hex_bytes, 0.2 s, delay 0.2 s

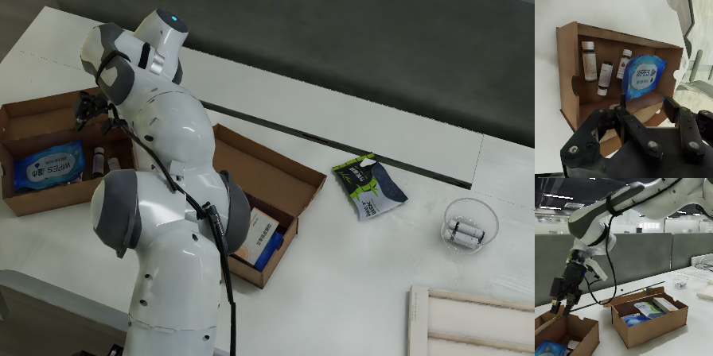R -388 1103 771, -61 77 -20, -72 -64 -27, 53. Camera 1253, 0 86 50, 100 0 0

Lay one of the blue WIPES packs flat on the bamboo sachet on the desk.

7F780A80980F8158035B6
